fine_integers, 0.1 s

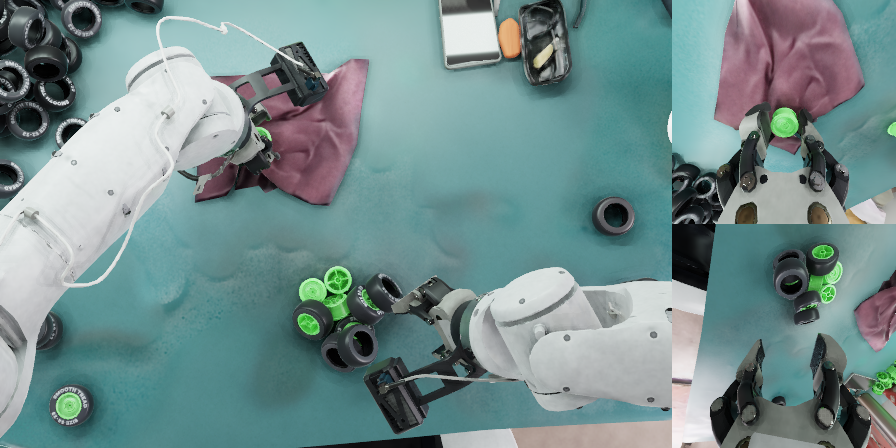R 237 -85 103, 9 34 -94, 87 43 24, 66. L 487 91 33, 11 -23 -97, -90 -43 -1, 35. Camera 225 17 960, 16 -1 -99, -9 -100 0
23677,-8471,10266,-15435,-25699,-5169,6589,48670,9127,3253,25220,-16022,3343,3512

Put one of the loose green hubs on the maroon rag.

21444,-3805,10099,-13729,-26318,-5564,6572,48474,9132,2730,25151,-16010,3240,4878
